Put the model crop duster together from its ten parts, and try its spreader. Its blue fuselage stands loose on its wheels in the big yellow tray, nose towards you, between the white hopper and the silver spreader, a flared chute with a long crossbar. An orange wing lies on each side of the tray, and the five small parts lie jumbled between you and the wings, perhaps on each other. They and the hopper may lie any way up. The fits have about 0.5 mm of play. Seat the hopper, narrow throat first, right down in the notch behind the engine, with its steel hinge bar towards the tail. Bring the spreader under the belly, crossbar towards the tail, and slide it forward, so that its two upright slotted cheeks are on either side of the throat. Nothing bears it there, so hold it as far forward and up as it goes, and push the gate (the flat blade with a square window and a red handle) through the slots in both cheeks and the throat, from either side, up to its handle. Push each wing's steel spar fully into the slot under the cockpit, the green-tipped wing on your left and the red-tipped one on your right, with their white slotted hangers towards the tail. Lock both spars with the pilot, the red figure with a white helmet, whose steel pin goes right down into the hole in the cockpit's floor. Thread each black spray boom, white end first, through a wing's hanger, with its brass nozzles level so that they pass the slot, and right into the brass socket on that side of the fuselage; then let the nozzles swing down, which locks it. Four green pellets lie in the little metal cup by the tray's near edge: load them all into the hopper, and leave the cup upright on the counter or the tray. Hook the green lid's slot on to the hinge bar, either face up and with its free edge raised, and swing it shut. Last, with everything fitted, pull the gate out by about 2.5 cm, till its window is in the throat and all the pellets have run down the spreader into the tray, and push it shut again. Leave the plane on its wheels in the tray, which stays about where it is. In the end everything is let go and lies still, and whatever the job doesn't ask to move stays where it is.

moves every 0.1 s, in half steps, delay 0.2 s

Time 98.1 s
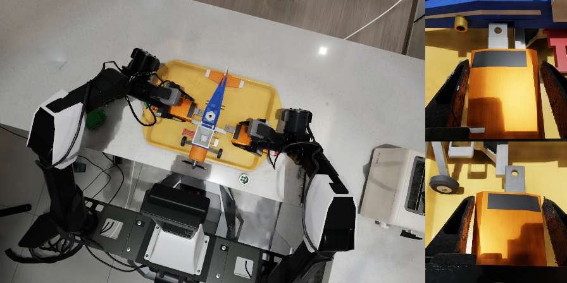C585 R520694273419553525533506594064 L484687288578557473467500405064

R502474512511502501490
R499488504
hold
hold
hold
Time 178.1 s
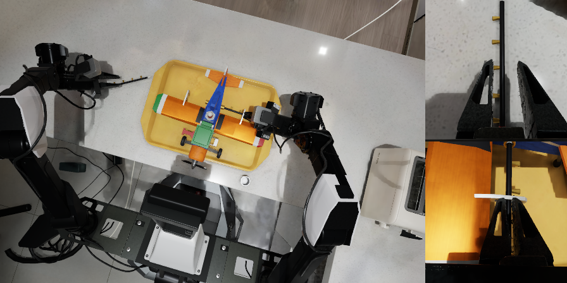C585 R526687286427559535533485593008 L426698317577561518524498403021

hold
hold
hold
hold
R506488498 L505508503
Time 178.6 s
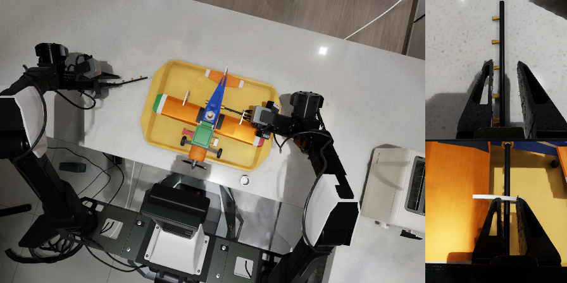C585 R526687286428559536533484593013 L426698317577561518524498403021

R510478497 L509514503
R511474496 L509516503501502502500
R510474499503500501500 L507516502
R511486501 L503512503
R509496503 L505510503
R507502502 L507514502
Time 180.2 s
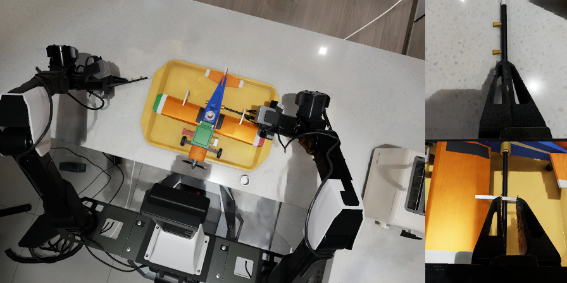C585 R527682285427558535533485593013 L430702318577561519524499403000

L498504501
L500504500
L500504500
L499504498
L499504498
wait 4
L500502500501500502521
L500502500501500502521
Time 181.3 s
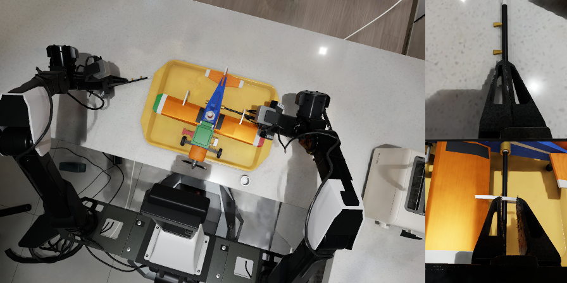C585 R527682285427558535533485593013 L430703318577561519524500403000

L499502496498500501515
hold
L501492502
L501492504
L501492504
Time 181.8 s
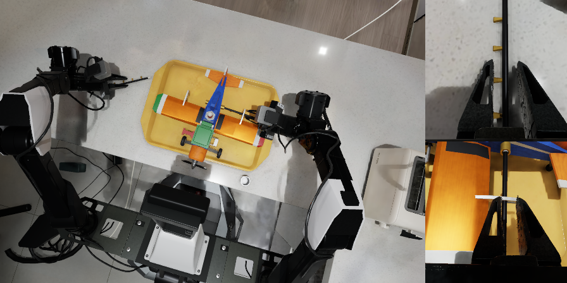C585 R527682285427558535533485593013 L430704318576562518524499403021

L490478501
L481466500504502499500
L475460502
L476460503
L487476504
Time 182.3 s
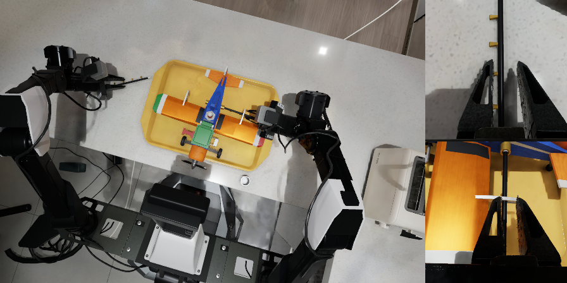C585 R527682285427558535533485593013 L427700316577562517523498403021

L495488506
L499494503
L501494502
L501494504
L499496504
hold
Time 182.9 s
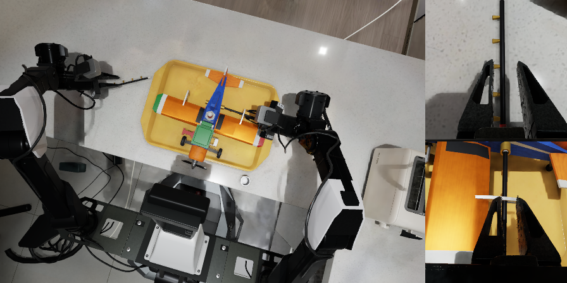C585 R527682285427558535533485593013 L425698316577562518524499403021

hold
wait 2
L508512499
L515522500
L517526495496500499500
L513522494
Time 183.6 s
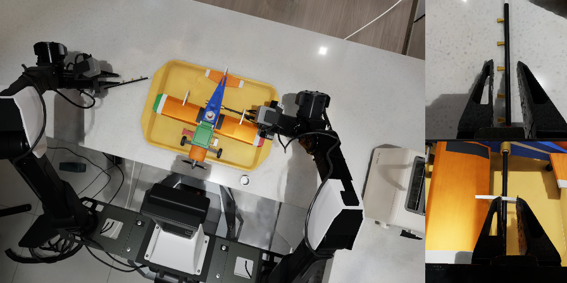C585 R527682285427558535533485593013 L426698318577561519523501403021

L510520497
L510520497
L510520497
L510520497
L510520499
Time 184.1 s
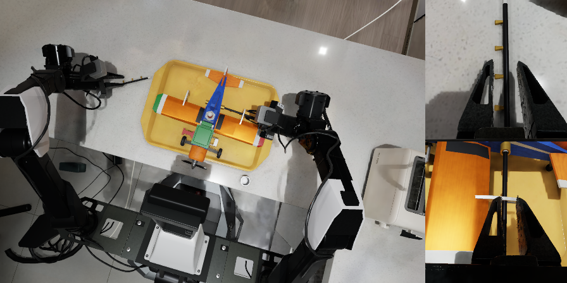C585 R527682285427558535533485593013 L429701318577561519523500403021

L508518498
L505512496496500501479
L501508496496500501479
L501506497498500501492
L501506496498500501495
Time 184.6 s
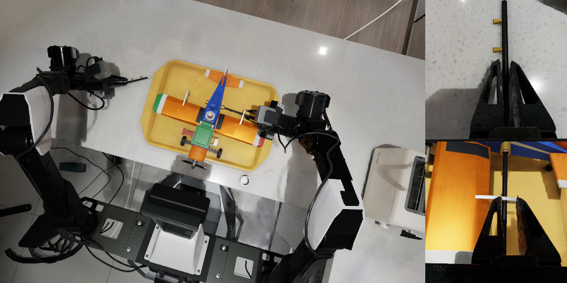C585 R527682285427558535533485593013 L430704318577561518523500403005

L501506496
L501506497
L501504497
L501504497
L499504498
L499504498
L499504498
L499504498
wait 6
L502456499
L504410499502504499496
L539406496511526496496
L575416497523544493496
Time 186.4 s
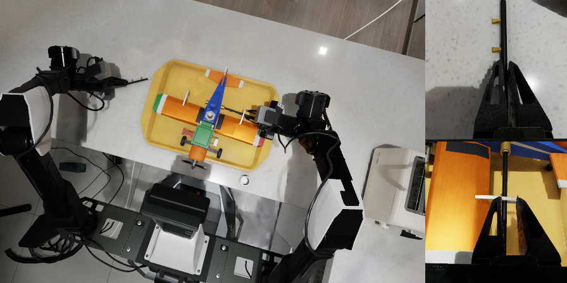C585 R527682285427558535533485593013 L430701315576563514523494403005

L591440488518550492496
L589452484517552495496
L590452486519552494496
L593450487520550491495
L565472494515530493495
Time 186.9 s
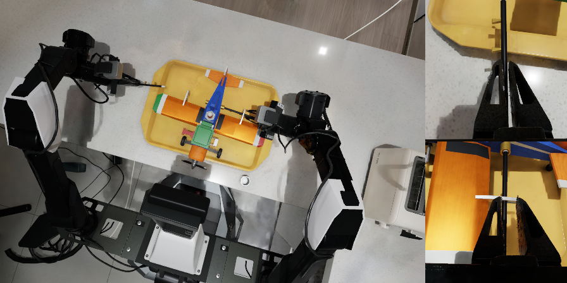C585 R527682285427558535533485593013 L449689310578561488480507402005

L536492501508510493495
L521494502507502496495
L523486499507500496495
L518478498506500494495
L509474503506500494495
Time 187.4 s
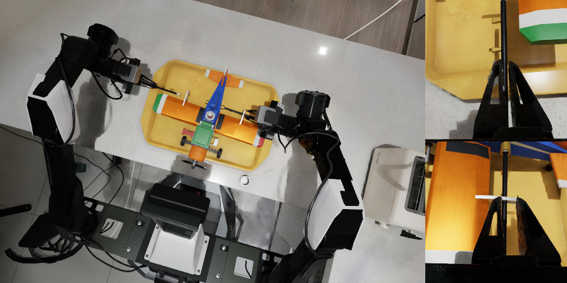C585 R527682285427558535533485593013 L459690308577561480467511406005

L502476508507500496495
L502478508507500496495
L502478508507500496495
L502478508505500496495
L502482506
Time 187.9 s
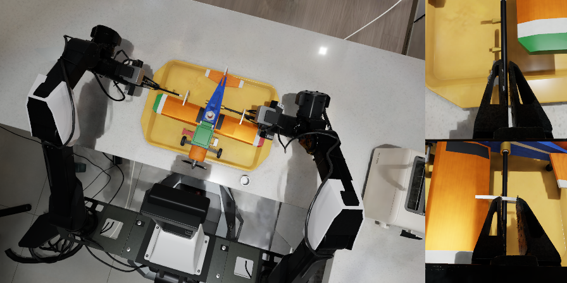C585 R527682285427558535533485593013 L459689308577560480467512406005

L501490504
L500496500
hold
hold
hold
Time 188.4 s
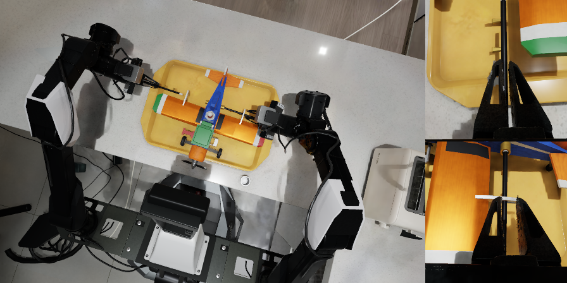C585 R527682285427558535533485593013 L460687308578560481467514407005

hold
L503504503
L506506505
L511502501
L517502495
L513500494
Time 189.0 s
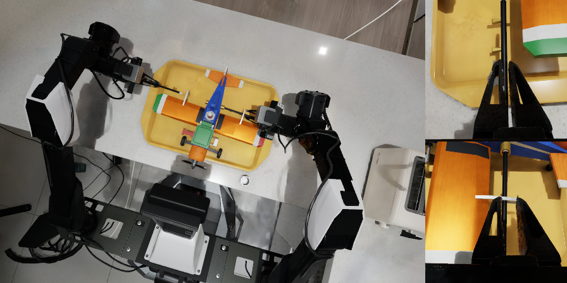C585 R527682285427558535533485593013 L460687309578560482467514407005

L507502496
L504502499
L505502496
L505502496
L509500495
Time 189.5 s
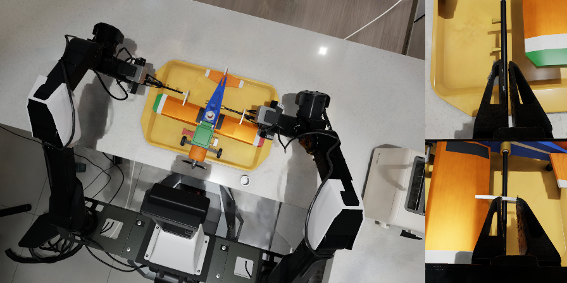C585 R527682285427558535533485593013 L463687308578559481467515407005

L515500493
L518502492
L518498492
L511498496
L506498498
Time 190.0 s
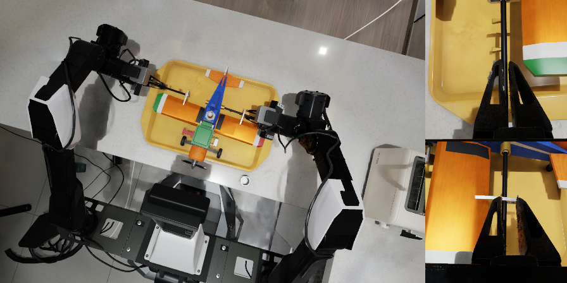C585 R527682285427558535533485593013 L465687307578560481467514407005

hold
hold
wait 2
L511500496
L520498491
L526498490
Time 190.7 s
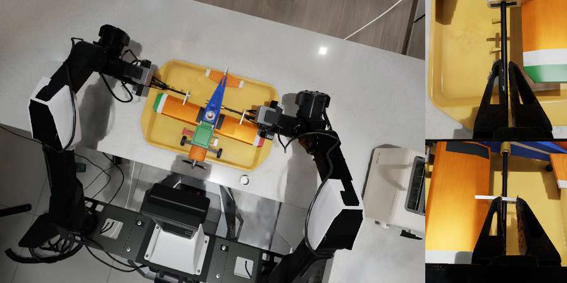C585 R527682285427558535533485593013 L466687307578560481467514407005

L524498490
L524498490
L520498491501500502495
L517498493
L510498497
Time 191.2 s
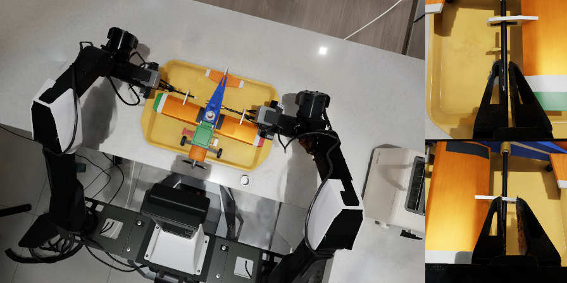C585 R527682285427558535533485593013 L473687305577561482467514407005

L510500497
L513500494
L517500493
L513498496
L508498498
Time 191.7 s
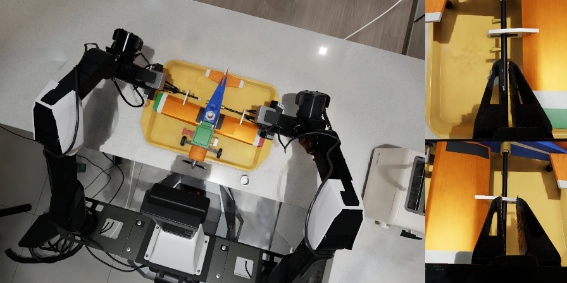C585 R527682285427558535533485593013 L475687304577561482467514407005

hold
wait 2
L507500496
L513500494
L515498495
L515500495
